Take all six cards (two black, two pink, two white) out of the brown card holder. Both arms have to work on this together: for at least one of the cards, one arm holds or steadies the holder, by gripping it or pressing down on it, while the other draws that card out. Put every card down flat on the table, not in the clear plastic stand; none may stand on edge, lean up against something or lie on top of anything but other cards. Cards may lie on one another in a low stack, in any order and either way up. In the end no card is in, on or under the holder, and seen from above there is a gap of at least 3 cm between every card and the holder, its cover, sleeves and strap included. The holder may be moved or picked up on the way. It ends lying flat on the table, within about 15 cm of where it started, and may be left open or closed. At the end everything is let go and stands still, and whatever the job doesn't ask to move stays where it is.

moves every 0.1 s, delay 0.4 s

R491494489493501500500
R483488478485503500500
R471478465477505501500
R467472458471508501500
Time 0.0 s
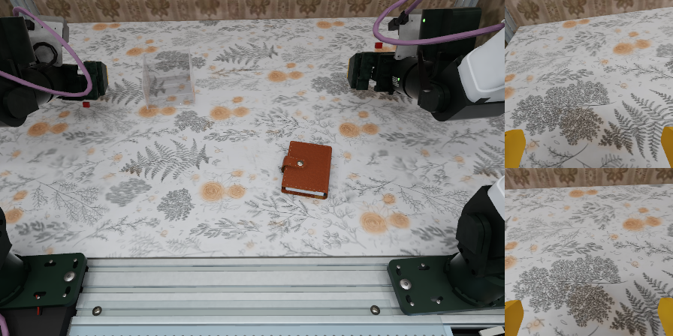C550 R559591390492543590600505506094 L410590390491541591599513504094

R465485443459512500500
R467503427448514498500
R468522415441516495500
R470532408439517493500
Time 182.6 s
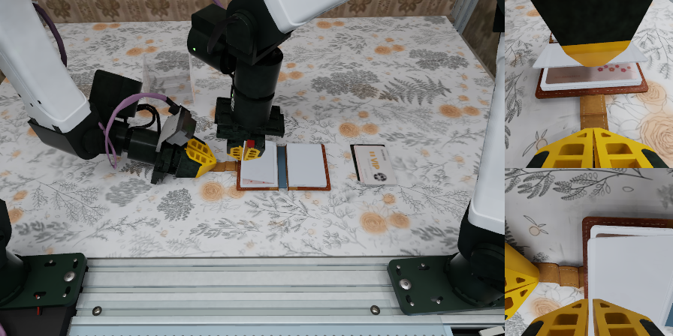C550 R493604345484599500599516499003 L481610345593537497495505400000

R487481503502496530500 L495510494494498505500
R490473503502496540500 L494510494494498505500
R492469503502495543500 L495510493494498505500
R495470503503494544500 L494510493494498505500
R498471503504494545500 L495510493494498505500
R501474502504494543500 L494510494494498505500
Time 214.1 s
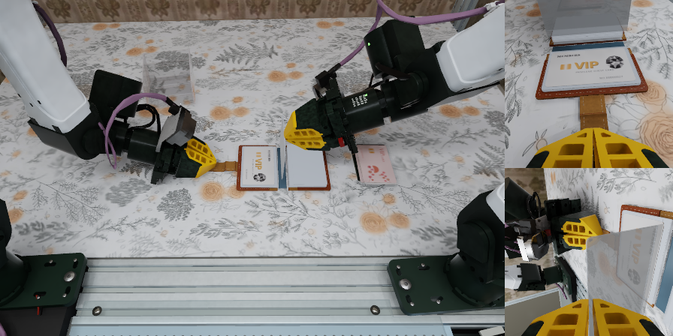C550 R511592345409541501541591499002 L481610345593537497495505400000

R500500500 L494510494494498505500
R498499501500498502528 L495510493494498505500
R497498504502499503528 L495510493494498505500
R497497506504499503516 L495510493494498505500
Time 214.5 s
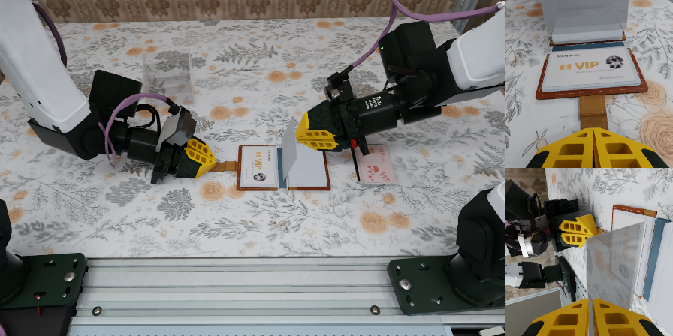C550 R515592344408540501540592498002 L481610345593537497495505400000

R496496506504499503500 L494510494494498505500
R496496506504499503500 L494510494494498505500
R496496506504499503500 L495510493494498505500
R504505501499500488520 L495510493494498505500
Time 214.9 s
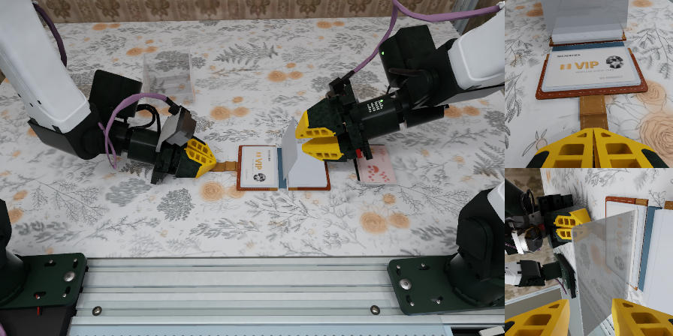C550 R515593343409541500541591495029 L481610345593537497495505400000

R512515496495501473520 L495510493494498505500
R514513498496502460511 L494510494494498505500
R512508499499501453500 L494510494494498505500
R510504500501500452500 L494510493494498505500
R511506502501501452500 L495510493494498505500
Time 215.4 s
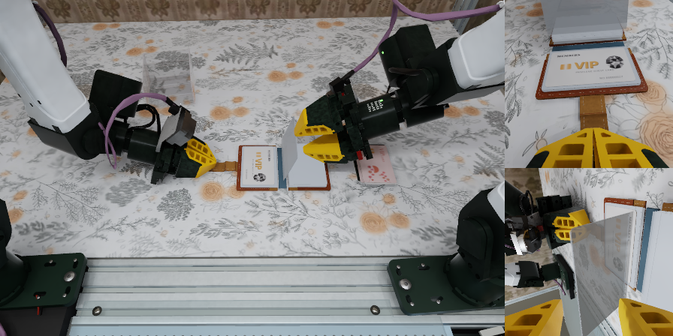C550 R517595343412547500547588492049 L481610345593537497495505400000

R516511502501502455500 L495510493494498505500
R519515501501502457500 L495510494494498505500
R528520501500503461500 L494510494494498505500
R534520501500502465500 L494510493494498505500
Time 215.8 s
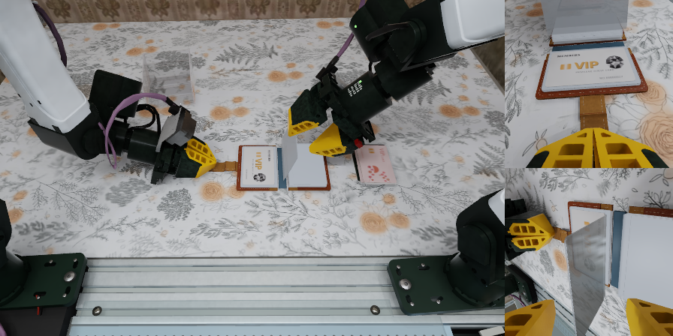C550 R516594344434575499575566498049 L481610345593537497495505400000

R538520504501502471500 L495510493494498505500
R537521505502502474500 L495510493494498505500
R533520502501501478500 L495510494494498505500
R530519500500500480500 L494510494494498505500
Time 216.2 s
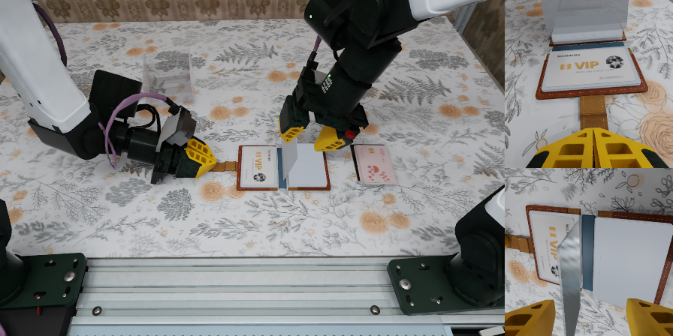C550 R518597344464593500593536501049 L481610345593537497495505400000

R524510494498500484500 L494510494494498505500
R518501490496500488500 L494510493494498505500
R508487491496502491500 L495510493494498505500
R500476494497504492500 L495510493494498505500
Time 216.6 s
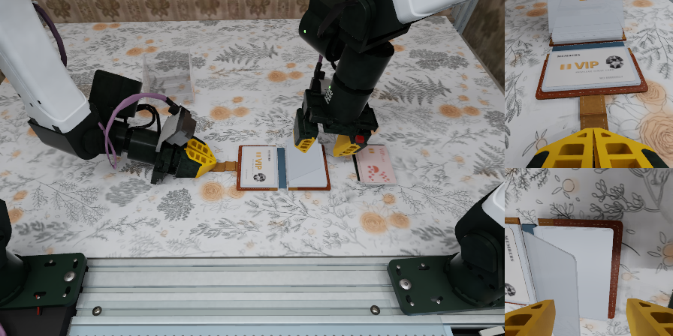C550 R526603346484599501599516499049 L481610345593537497495505400000

R476473502501504493460 L495510493494498505500
R458476504503505493460 L494510494494498505500
R444493502502504491469 L494510494494498505500
R440507502501505489490 L495510493494498505500
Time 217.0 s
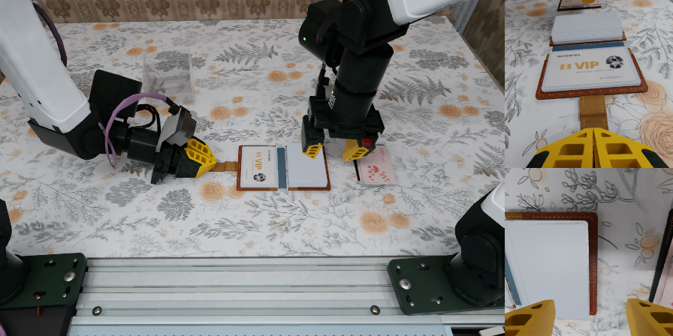C550 R528602344490599497600510498049 L481610345593537497495505400000

R444522502501504490500 L495510493494498505500
R449529503502504491500 L495510493494498505500
R467528503502503493500 L495510494494498505500
R478524505503503494500 L494510494494498505500
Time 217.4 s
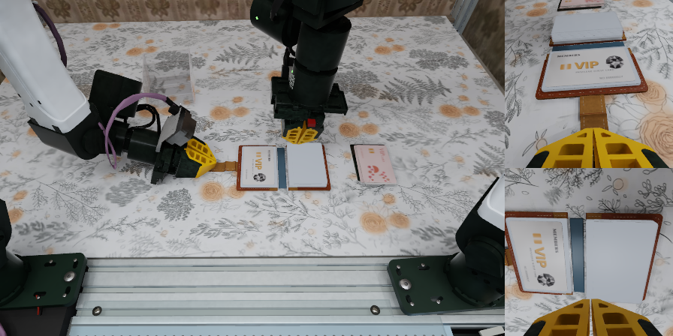C550 R509596345492600499600508500000 L481610345593537497495505400000

R490513506504503496500 L494510494494498505500
R494505507505502497500 L495510493494498505500
R495501507505502498500 L495510493494498505500
R496501506505501498500 L495510493494498505500
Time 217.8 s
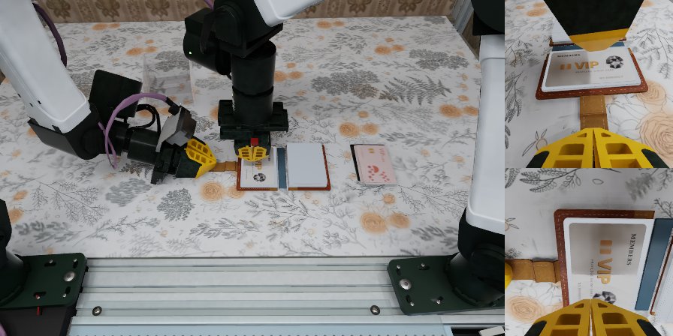C550 R496606343498600495600502501000 L481610345593537497495505400000

R496501506505501497500 L494510494494498505500
R497501506505501497500 L494510494494498505500
R497502505504501498500 L495510494494498505500
R500503502502501498500 L495510493494498505500
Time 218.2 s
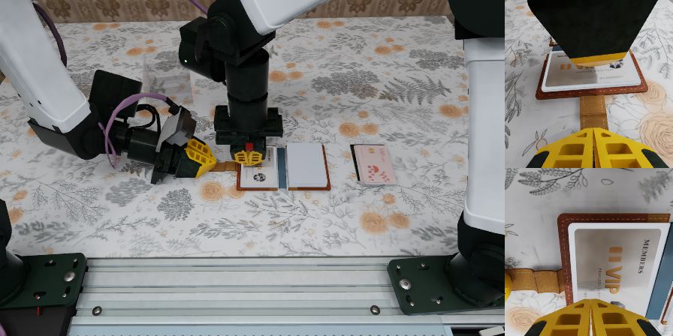C550 R495607344498600495600502499000 L481610345593537497495505400000

R501502501 L495510493494498505500
L494510493494498505500
L494510494494498505500
L495510494494498505500
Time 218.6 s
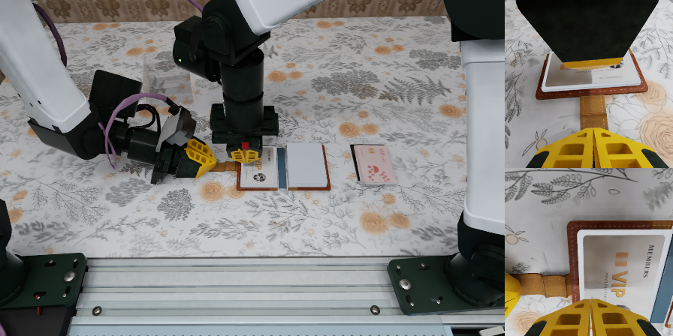C550 R494607345500600499600500499000 L481610345593537497495505400000

L495510493494498505500
R500505499 L495510493494498505500
R500511499 L494510494494498505500
R501514499 L494510494494498505500
